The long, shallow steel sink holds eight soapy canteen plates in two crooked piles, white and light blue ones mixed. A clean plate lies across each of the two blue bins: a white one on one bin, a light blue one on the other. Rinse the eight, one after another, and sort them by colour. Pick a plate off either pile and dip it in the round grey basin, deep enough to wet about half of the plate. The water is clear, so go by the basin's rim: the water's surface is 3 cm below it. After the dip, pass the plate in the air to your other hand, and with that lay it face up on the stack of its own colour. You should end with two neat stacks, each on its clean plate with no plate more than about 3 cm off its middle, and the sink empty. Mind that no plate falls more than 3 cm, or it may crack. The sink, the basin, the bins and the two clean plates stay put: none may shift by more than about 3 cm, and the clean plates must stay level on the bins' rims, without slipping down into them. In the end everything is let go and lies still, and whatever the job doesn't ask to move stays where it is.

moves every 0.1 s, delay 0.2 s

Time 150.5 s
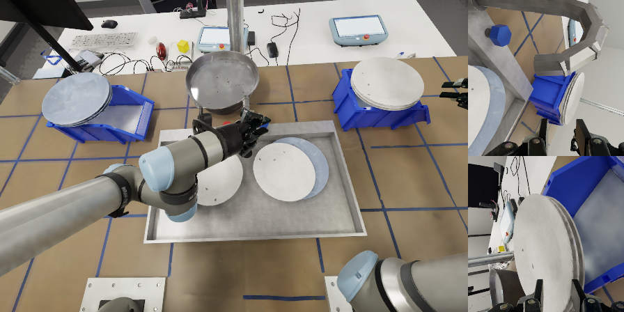C566 R657620353439553558540585465031 L523616317571541557518411542030

L499584423504495516500
L491577419504495517500
L485571417505496517500
L481560424505496516500
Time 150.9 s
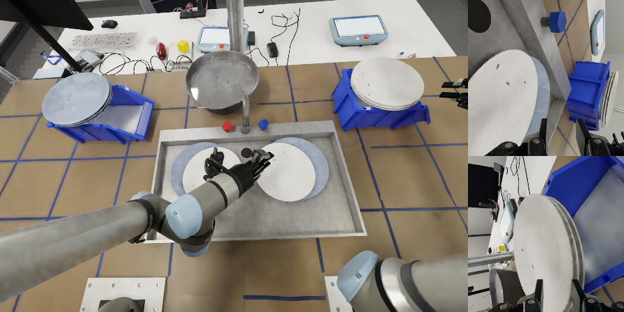C566 R657620353439553558540585464031 L525637299563548561528413541030

L482544440504497513500
L486528460503498508500
L491516476502499505500
L495508487
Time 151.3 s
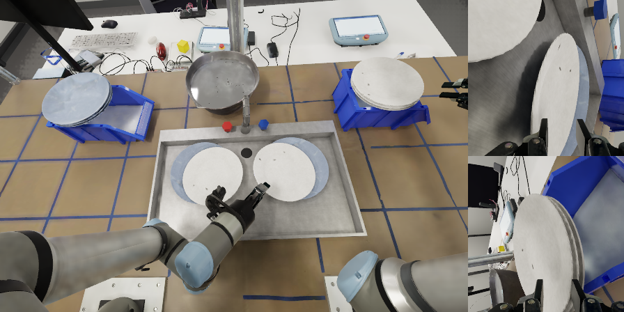C566 R657620353439553558540585464031 L521651282554553565537415538030

L497504494
L498503497
L499502498
L499502499
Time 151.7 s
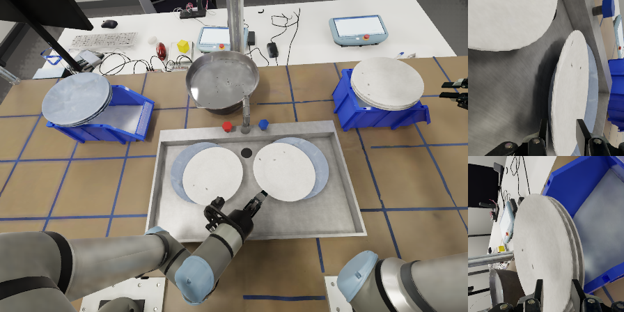C566 R657620353439553558540585464031 L520652279553554566539416537030

hold
hold
hold
hold
